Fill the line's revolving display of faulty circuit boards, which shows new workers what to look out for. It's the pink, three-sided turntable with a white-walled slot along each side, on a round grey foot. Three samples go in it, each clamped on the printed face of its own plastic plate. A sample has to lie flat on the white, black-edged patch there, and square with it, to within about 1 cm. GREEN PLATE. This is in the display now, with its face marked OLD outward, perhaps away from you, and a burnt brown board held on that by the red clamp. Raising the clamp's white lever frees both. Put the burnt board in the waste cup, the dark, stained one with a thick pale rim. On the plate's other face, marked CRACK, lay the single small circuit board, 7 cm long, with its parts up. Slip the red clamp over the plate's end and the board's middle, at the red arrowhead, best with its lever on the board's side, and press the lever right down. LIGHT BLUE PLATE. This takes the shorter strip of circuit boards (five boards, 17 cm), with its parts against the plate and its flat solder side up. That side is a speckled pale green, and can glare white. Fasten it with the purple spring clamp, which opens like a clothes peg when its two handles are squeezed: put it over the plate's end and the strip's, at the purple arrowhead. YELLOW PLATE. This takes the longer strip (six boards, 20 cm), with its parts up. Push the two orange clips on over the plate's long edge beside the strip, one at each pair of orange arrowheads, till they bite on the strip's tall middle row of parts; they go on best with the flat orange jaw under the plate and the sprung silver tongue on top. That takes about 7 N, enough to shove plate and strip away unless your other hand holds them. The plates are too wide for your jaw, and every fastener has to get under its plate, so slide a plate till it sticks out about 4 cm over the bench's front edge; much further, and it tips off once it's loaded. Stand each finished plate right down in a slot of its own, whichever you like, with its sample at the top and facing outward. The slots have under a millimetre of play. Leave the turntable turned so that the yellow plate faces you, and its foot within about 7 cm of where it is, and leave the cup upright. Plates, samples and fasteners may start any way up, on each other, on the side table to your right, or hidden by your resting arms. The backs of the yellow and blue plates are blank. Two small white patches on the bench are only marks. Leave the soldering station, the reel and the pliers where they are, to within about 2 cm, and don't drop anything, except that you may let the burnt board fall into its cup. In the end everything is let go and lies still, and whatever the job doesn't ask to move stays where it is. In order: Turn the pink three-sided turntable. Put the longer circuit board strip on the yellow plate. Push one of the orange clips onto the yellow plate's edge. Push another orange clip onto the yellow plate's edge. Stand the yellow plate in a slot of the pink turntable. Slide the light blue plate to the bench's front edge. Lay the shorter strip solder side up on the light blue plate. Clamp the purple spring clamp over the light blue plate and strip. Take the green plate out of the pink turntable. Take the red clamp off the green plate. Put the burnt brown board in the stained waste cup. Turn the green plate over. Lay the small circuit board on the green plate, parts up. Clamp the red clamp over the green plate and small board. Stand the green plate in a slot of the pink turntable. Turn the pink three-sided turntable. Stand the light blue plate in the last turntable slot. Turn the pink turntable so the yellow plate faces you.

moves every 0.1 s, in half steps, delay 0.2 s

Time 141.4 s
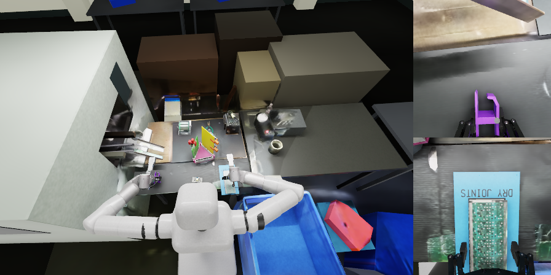C557 R535817367499596527600499508069e608738317 L399828372501590543600500498033e361737282

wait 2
R476492493501496522500 L500466500
R455484485501494546500 L500430500
R457478479501494550500 L541434515509498487490
R459478475501494548500 L587460519516498473490
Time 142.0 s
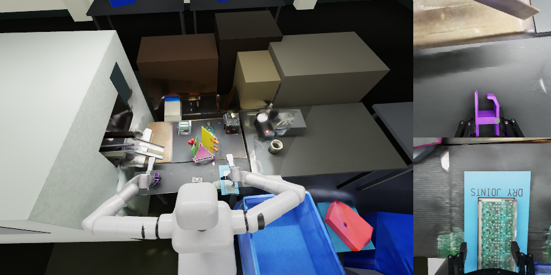C557 R528815365481594527598517511069e610736313 L400823371502591541600499498033e361736281

R454476471501492548500 L610478509516498463490
R454476469501494548500 L612480503517498459490
R452474467501494550500 L609478493517498457490
R450476463501494550500 L607478487517498457490
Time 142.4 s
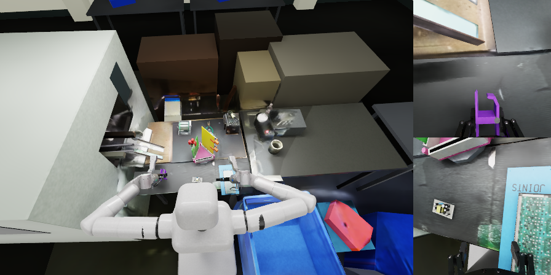C557 R517808361446580527584551517069e615731302 L419815374522582553597475499033e361734279

R454480463503494550500 L604476478519498453490
R454480463503494550500 L604474474519500451490
R460484463503494552500 L596476468517500451490
R462486466503494554500 L596474466517500449490
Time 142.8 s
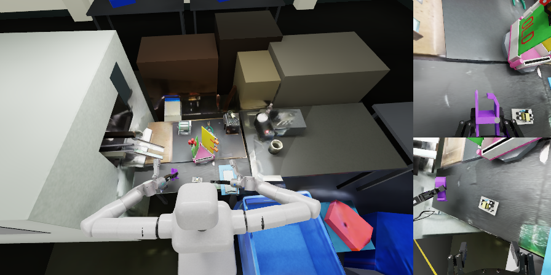C557 R505801354418552525557579524069e617730298 L441809372546561564583444494033e361736278

R468492470503494554500 L593474462517500447490
R472494474505494554500 L591474462517500447490
R479500481503492548500e477576517 L584476463515500449490
R483504483501490544500e473578514 L584472463515500447490
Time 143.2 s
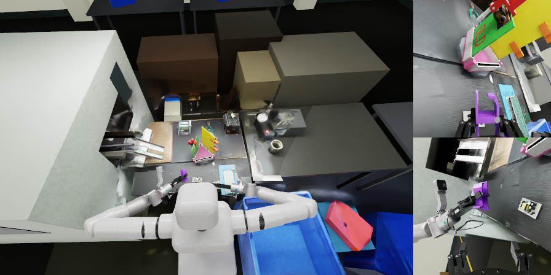C557 R499795349404513523520593530069e615737300 L459801366563530571557419483033e363743279

R489506489502492538500 L580472465517500449490e536598494
R488508493502494532500 L578472467517500451490e547606491
R492506498501496516500 L562478478513498459490
R494506498 L551482485510498467490
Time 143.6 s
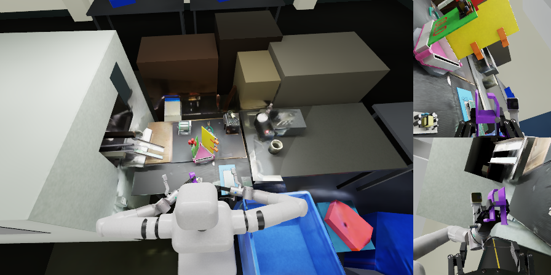C557 R497794347403485517491594533069e610749303 L475794359568495573524407471033e368758280

R498502498 L528492494505498482490
L510500497500500494490
hold
hold
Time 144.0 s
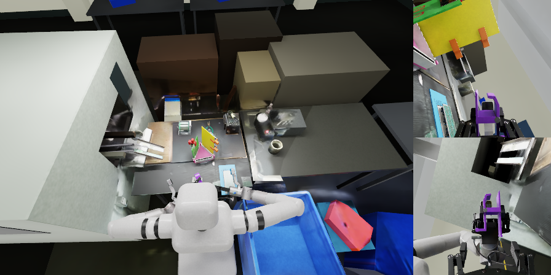C557 R496795346403483516489594533069e609752304 L482792357566482573511406467033e374769279

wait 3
R478500503500496500500
R460498505498492500500
R464492506500494500500
R471492508
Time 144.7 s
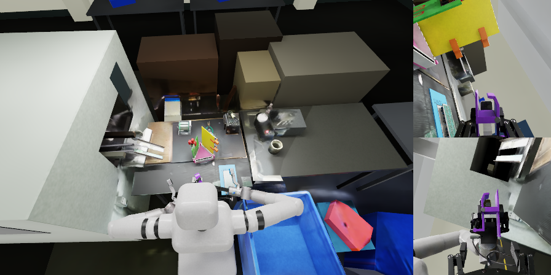C557 R492796346402484513489594531069e608753305 L482792357566482573511406467033e374769279

R474492504500498500500
R474490504
R482490505
R486492503
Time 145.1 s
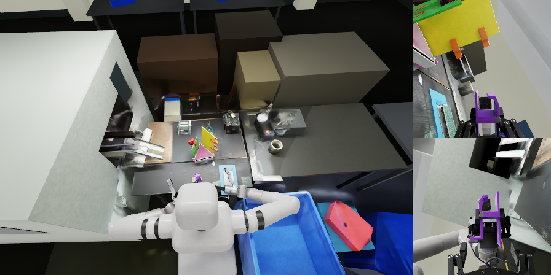C557 R487795347402485512489594531069e605756307 L482792357566482573511406467033e374769279

R486494503
R486492503
R486492505
R486492505
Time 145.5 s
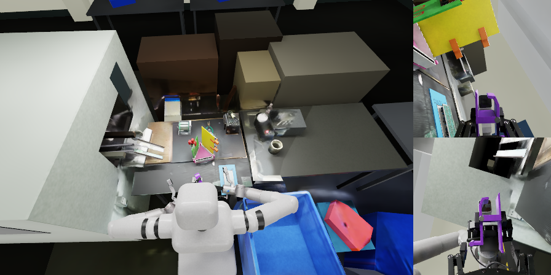C557 R485795347402485512489595531069e604757308 L482792357566482573511406467033e374769279

R488492503
R494494504502500502471
R498494502502500502471
R500496504500500500479
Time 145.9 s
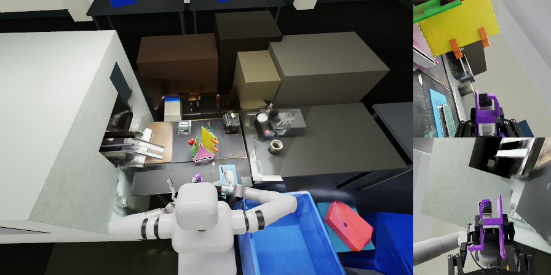C557 R482794348402484511489594531061e604758309 L482792357566482573511406467033e374769279

R500498504500500500494
R500498502500500500494
R500498502500500500494
R500498502500500500504
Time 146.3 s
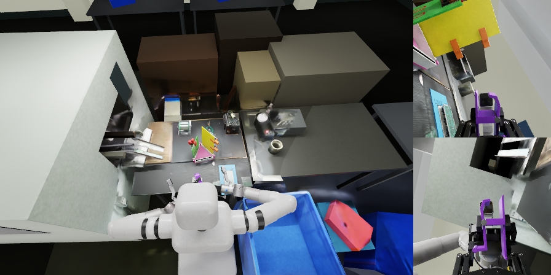C557 R482794348402484511488594531046e603758309 L481792358566482573511406467033e374769279

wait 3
L502498498500500500528
L502498498500500500528
L502500500500500500524
L500504502498500500507
L500504502
hold
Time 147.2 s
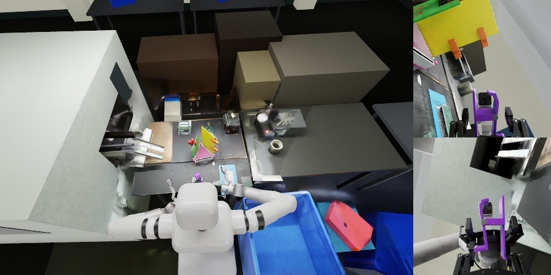C557 R482793348402484511488594531043e603758309 L482792357567482572511406467059e374768279

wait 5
R500500500500500500490 L483504483
L466508464
R500500500500500500460 L457514453
R500500500500500500462 L457516451
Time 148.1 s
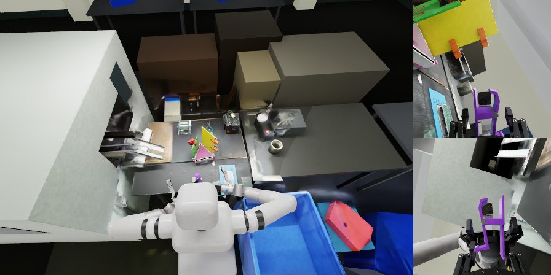C557 R482793348402484511488594531040e603758309 L480792355566482573510406467059e373767278

R500500500500500500473 L474512470
R500500500500500500473 L491508487
R500500500500500500473
hold
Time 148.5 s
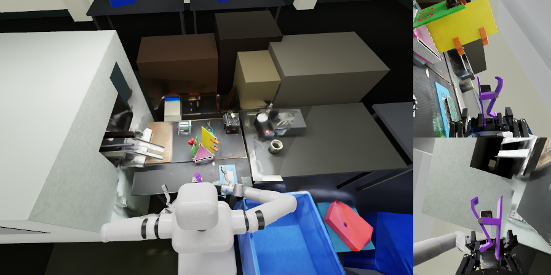C557 R482793348402484511488594531027e604757308 L474794349566482573511406468059e370762274

R535520480496508500490
R569540460490516497490
R588558443484518495490
R588556441484518499490
R588558443486518501490
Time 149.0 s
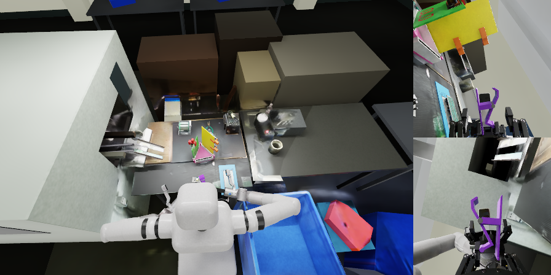C557 R493799342403485520491596528027e607755303 L473794348566482573511406468059e369762274

R588562445488518503490
R587562447488518505490
R586564445488518505490
R584568445486518501490e499516454
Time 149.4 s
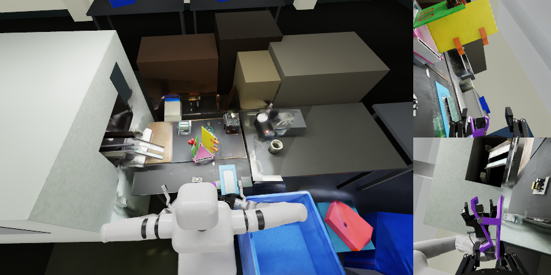C557 R510808333407483533490597522027e610753295 L473794348566482573511406468059e369762274

R580570445486516497490e497516452
R577566449484516493490
R573564452483514489490
R561552462485510489490
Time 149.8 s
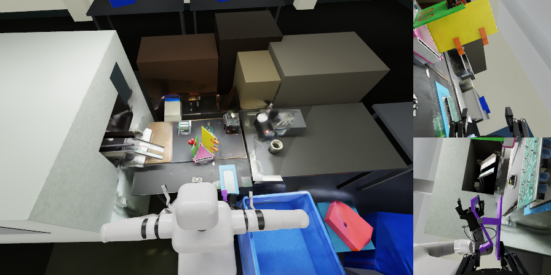C557 R527820323412487545493599515027e610755289 L473794348566482573511406468059e369762274

R554548465487508487490
R531528480492504494490
R513512489e501500484
hold
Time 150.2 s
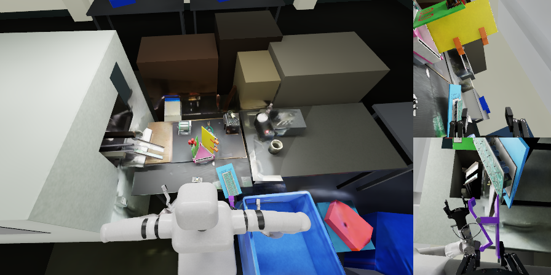C557 R536828317414496551499600507027e611754285 L473794348566482573511406468059e369762274

hold
hold
hold
hold
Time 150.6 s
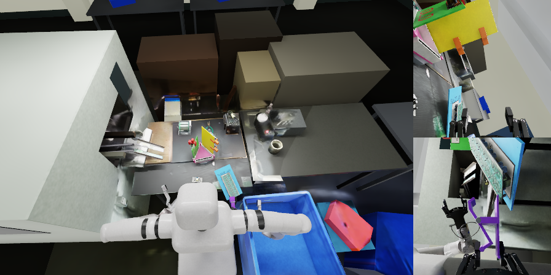C557 R537828317414496551499600508027e611754284 L473794348566482573511406468059e369762274

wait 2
R500498502
R500494502
R500490502
R502488502
R502488502
R502490502e505488486
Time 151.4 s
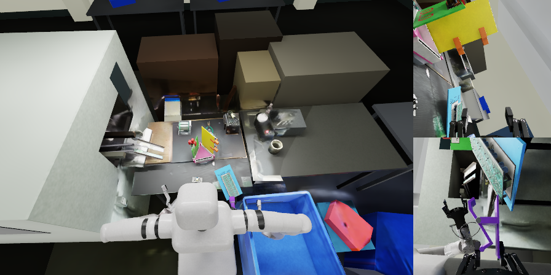C557 R536827317414496551499600507027e611753283 L473794348566482573511406468059e369762274

R502490502e505488486
R504490498
R502490498
R502490502
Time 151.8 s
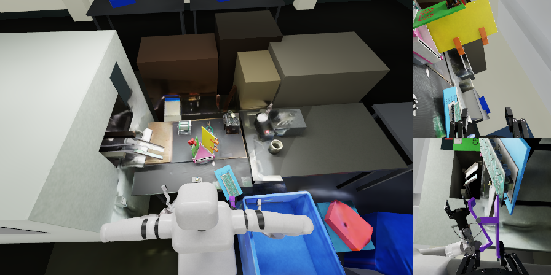C557 R536825318414496551499600507027e612752282 L473794348566482573511406468059e369762274

R502490502
R502490502
R502492504
R502492504
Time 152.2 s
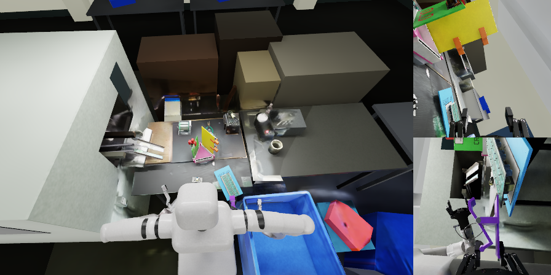C557 R536823318414496551499600507027e613750282 L473794348566482573511406468059e369762274

R502490504e505488488
R502488504e505488486
R502490498
R500490496
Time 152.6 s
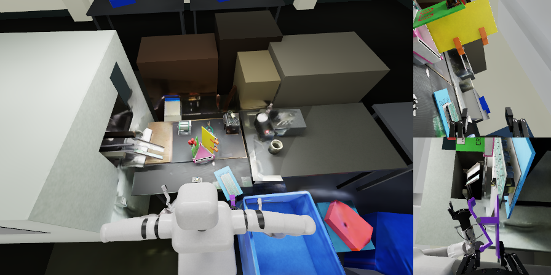C557 R536822319414495551499600508027e613749282 L473794348566482573511406468059e369762274

R500488498
R502486500
R502492500
hold
